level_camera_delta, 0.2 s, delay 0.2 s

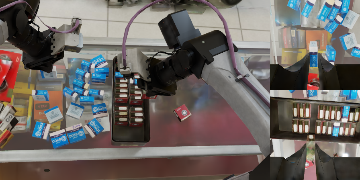R 126 710 285, -53 85 -4, -5 2 100, 15. L -130 747 356, 52 86 -1, 10 -7 -99, 14. Camera 853, 12 92 37, 99 -13 0

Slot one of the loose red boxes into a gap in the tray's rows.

R485529496497505496485 L502524494505509495486
